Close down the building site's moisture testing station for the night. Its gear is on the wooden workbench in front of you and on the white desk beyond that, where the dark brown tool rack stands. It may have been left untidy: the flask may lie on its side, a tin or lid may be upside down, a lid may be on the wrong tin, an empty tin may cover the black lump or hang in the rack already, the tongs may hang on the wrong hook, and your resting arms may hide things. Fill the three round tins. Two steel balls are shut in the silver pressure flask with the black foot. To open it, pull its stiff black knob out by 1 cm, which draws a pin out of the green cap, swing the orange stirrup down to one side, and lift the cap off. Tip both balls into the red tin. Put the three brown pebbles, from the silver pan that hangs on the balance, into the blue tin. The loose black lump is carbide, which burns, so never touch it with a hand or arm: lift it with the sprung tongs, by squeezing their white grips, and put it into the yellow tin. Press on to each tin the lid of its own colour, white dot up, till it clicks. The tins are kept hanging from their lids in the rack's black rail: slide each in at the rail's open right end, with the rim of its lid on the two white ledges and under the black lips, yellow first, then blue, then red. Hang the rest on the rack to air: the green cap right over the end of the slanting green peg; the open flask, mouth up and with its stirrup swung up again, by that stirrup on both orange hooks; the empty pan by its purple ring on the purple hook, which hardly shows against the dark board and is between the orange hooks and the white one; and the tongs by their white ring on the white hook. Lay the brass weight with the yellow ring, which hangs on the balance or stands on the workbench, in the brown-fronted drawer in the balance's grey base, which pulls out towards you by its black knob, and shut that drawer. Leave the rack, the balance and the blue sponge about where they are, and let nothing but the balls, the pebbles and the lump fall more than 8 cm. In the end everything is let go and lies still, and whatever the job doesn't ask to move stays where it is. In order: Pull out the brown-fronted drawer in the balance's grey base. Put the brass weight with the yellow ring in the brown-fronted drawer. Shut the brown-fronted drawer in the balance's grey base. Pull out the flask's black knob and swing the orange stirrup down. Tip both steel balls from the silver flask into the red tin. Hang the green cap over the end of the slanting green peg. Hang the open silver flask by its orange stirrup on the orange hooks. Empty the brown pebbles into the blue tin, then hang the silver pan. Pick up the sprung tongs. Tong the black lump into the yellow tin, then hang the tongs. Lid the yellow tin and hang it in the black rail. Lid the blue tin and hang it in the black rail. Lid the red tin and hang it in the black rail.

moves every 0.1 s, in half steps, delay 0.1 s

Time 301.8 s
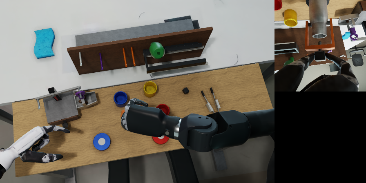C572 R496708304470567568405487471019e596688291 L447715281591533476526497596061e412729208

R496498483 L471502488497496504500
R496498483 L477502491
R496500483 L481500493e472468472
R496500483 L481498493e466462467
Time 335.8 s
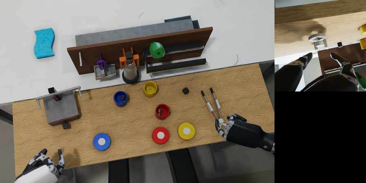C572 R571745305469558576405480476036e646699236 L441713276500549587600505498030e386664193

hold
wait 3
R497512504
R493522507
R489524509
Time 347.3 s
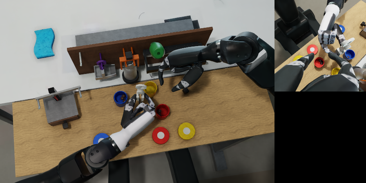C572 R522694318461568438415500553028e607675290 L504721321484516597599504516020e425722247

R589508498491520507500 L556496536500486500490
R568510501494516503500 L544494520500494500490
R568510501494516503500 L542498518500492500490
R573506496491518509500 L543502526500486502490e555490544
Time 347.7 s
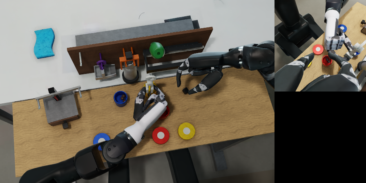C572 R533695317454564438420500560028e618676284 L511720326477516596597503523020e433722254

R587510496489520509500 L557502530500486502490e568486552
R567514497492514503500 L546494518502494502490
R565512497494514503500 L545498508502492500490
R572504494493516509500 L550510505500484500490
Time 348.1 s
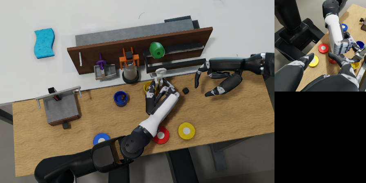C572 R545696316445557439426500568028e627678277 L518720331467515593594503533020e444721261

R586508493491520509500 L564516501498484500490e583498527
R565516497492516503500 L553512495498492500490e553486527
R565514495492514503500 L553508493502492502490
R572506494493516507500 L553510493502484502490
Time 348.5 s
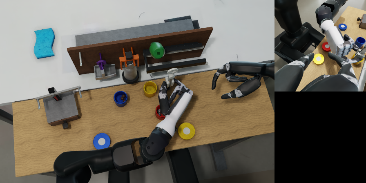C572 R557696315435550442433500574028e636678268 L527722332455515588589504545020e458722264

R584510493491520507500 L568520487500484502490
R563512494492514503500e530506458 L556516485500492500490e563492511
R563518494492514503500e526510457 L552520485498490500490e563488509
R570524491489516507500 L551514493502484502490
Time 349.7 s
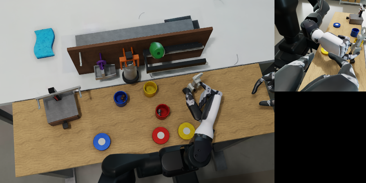C572 R586705313417534455453502588028e646684250 L547730330438515577578504562033e488722262

R511522495 L503512496
R510516497498502500500 L501512496e502496502
R510516499498502502500 L503510496e502496502
R510516497e497524492 L500508498
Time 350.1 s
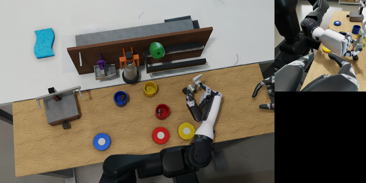C572 R587708313417533456454503589028e646686249 L547732329438516577578504562033e488722262

R508512499500502502500e495526491 L500506500
R503514496 L500506498
R501514494 L500506498
R500506498 L502504498
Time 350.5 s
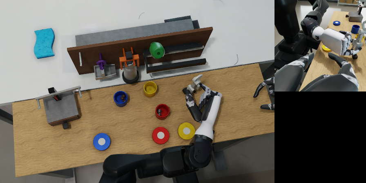C572 R588709313416532457455502589028e646689248 L547732329438515577578504562033e488722262

R502504500 L502504498
R502502500 L500504498
L500504498
L502504498
L502504498
L500504498
L503504496
L502504498
L502504498
L500504498
L500504498
L503504496
L500506500
L497506504502502502500
L490510511504504503500
L488512516504508503500
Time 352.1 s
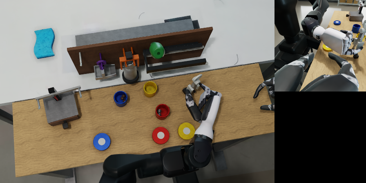C572 R589710313416532456455503589028e646689248 L547733330439515578579504561033e487722262

L481518518504506503500
L484520514
L491516507
L498516502e495496505
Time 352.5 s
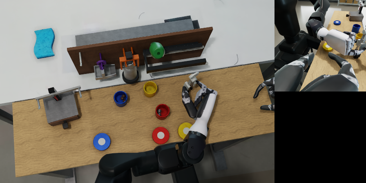C572 R589710313416532456455503589028e646689248 L544734333440513579580503560033e485722263

L500518498e497496504
L500518500
L498514500
L498516500
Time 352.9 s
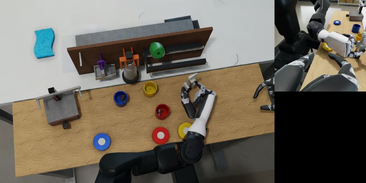C572 R589710313416532456455503589028e646689248 L544737333440513579580503560033e485722263

L503516496
L503512496500502502495
L505508497500504500495
L503506496500504500492
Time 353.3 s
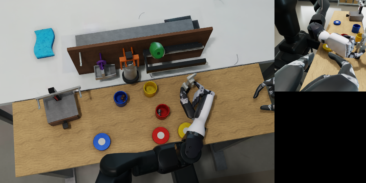C572 R589710313416532456455503589028e646689248 L544739334440513579580503560033e485722263

L501506496500502502495
L501506496500502502492
L500506498500500502495
L500504498500500500492
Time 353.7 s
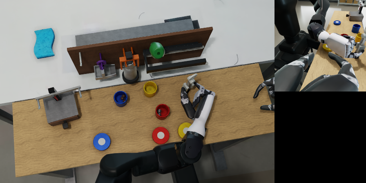C572 R589710313416532456455503589028e646689248 L544739334441513580580503559028e485722263

L500504498500502500495
L500504498500502502495
L500506498500500502506
L500504498
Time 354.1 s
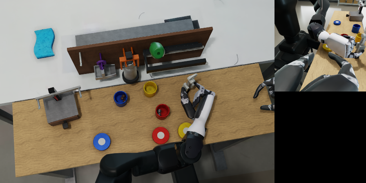C572 R589710313416532456455503589029e646689248 L544739334441513580580503559028e485722263

L500504498
L500504498
L501504496
L500504498
L500504498
L500504498
L500504498
L500504498
L500504498
L500504498
L500504498
L500504498
hold
L500496500
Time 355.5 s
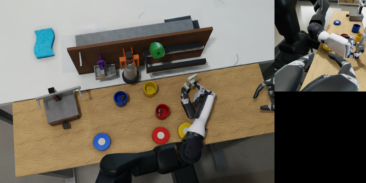C572 R589710313416532456455503589029e646689248 L544739333441512580581503559028e485722263

L500486500
L498468500500504500500
L496450501500506498500
L483438506502514498500
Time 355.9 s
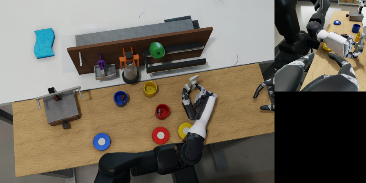C572 R589710313416532456455503589029e646689248 L545737332443513581582505557028e483722264

L477432509504524499500
L466432512504532501500
L458432512504536501500
L456430512504536501500
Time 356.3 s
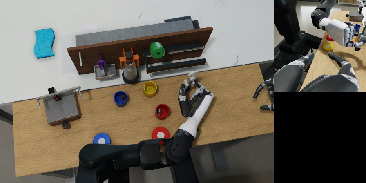C572 R589710313416532456455503589029e646689248 L542727332459514590591504541028e469716270

L454428512504534501500
L456426512504536499500
L458424512506536499500
L454426514506534499500
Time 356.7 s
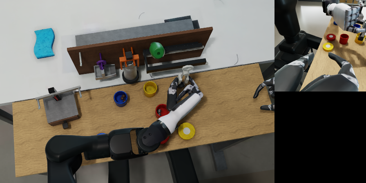C572 R589710313416532456455503589029e646689248 L535716332486514598599505514028e449706274

L456428512504534499500
L450454513504530499500
L446478513506524499500
L442518514504516501500
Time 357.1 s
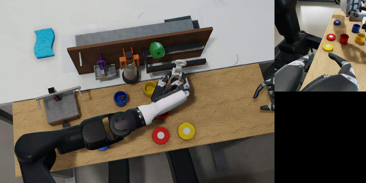C572 R589710313416532456455503589029e646689248 L529707332512513599599503488028e435696273

L442542512502512500500e465536463
L453546508500508502500e477548465
L458542509496506497500
L467532508498506498500
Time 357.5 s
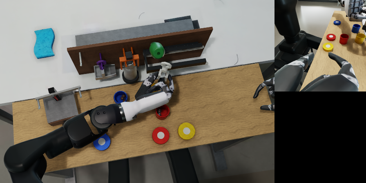C572 R589710313416532456455503589029e646689248 L519716333523513597597504476028e428701267

L471524508500504498500
L477518505e497536477
L483514504502502500500e501540476
L485510504498502498500
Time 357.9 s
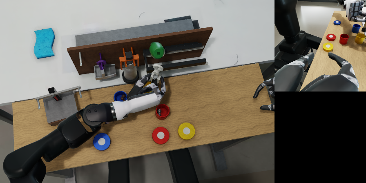C572 R589710313416532456455503589029e646689248 L515720334525512596596505474028e427704264

L492508503
L491504505500502498500
L492504503e506526487
L492502503502502498500e508530483
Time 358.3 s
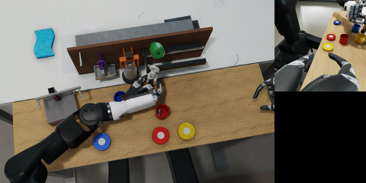C572 R589710313416532456455503589029e646689248 L513723334527513595596505472028e427708262

L494504503
L496502501
L500496502
L502492502
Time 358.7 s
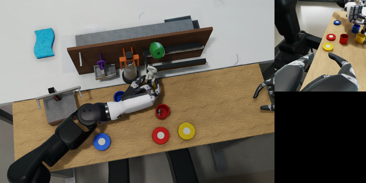C572 R589710313416532456455503589029e646689248 L511724334527513595596504472028e428711260

L502492502
L502492502
L502492502
L500492502
L500496500
hold
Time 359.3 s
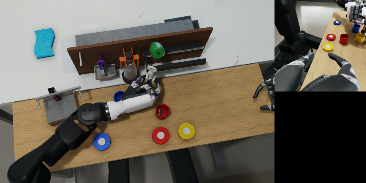C572 R589710313416532456455503589029e646689248 L511724334528512595596504472028e428712260

hold
L502504500
L502510500500500498500
L504514499
L504516499e516530486
L504516499e518532484
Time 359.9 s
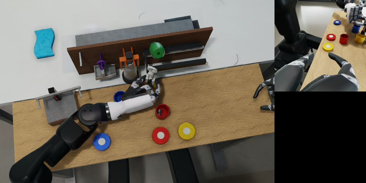C572 R589710313416532456455503589029e646689248 L512725334528511595596504471028e429713260

L504518499497498495500
L502514498
L500508498498500498515
L500502500500500498515
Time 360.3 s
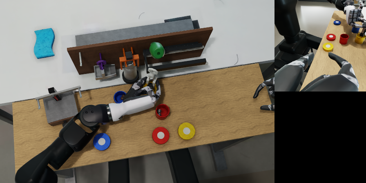C572 R589710313416532456455503589029e646689248 L512728334528512595596503472028e431717258

L500498502500500498507
hold
hold
hold
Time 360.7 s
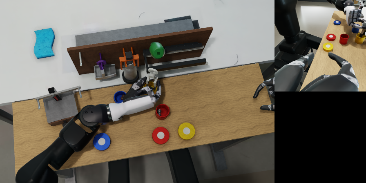C572 R589710313416532456455503589029e646689248 L512728334528512595596502472033e431717258

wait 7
L500494500
L500488500
L494476497500498502463
L491460495500496502463
L464462481500488500484e462500471
L444470468500482500484e448508451
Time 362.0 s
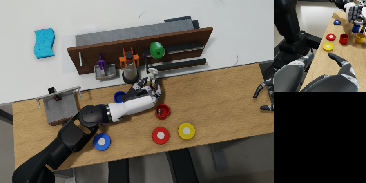C572 R589710313416532456455503589029e646689248 L511721333525512596597502475020e428716256

L453492471500486502484
L450506469497484504490
L440504466498478502490
L443504462498480500490
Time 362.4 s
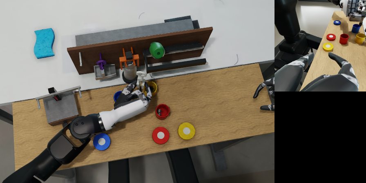C572 R589710313416532456455503589029e646689248 L501719327513512598599501487020e420717248

L439512472496474501490
L436514477496468501490
L438516482496464501490
L439520486496464501490
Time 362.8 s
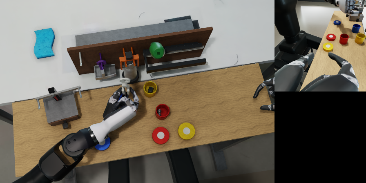C572 R589710313416532456455503589029e646689248 L491720324495514599600501505020e415719240

L445518487496464501490
L445516489496464501490
L447516491496466499490
L446516495498466500490e498506486
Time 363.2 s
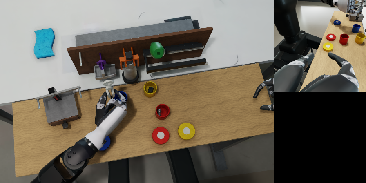C572 R589710313416532456455503589029e646689248 L479722323469516594595502531020e415723233

L448520515498472502490e496494501
L452522530498482502490
L462512529500488502490
L467508532500492502490
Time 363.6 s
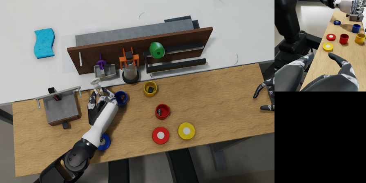C572 R589710313416532456455503589029e646689248 L470726326454517587589502546020e415723232

L473506535
L471506534500494502490
L476504527
L485502522
